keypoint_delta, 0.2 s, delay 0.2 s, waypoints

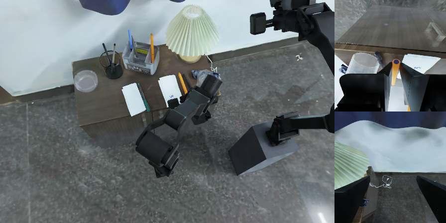R 348 616 629, -18 64 75, 97 -2 25, 86. L 96 866 438, -10 85 52, -96 7 -29, 12. Camera 900, 1 91 41, 100 -1 0

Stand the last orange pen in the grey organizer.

R500500500500499500500499500 L493486479529491523515478527
